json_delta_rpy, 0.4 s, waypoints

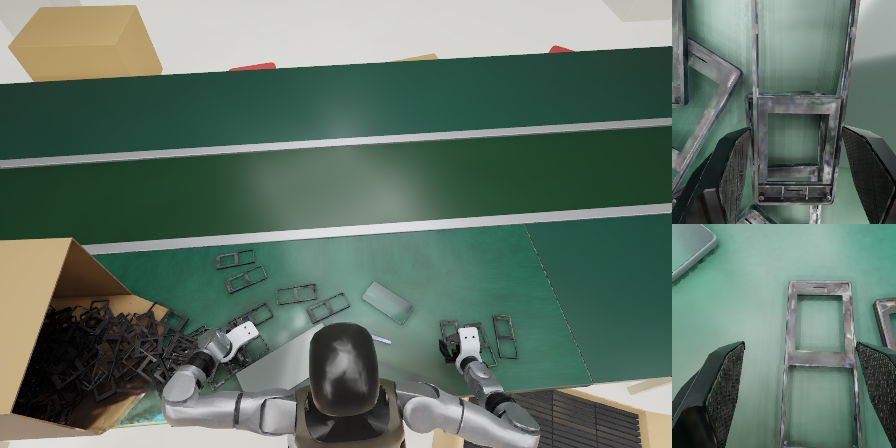R 186 -314 45, 76 6 -64, 2 -100 -7, 62. L 196 273 33, 8 -17 -98, -82 -57 4, 51. Camera -130 23 1117, 57 -3 -82, -8 -100 -1

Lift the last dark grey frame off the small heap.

{"right": {"position": {"x": 20.8, "y": 95.3, "z": 19.4}, "rotation": {"roll": 34.7, "pitch": 8.4, "yaw": 14.6}, "grip": 0.88}, "left": {"position": {"x": 12.9, "y": -55.2, "z": 43.1}, "rotation": {"roll": 0.2, "pitch": -17.2, "yaw": -11.4}, "grip": 0.49}}
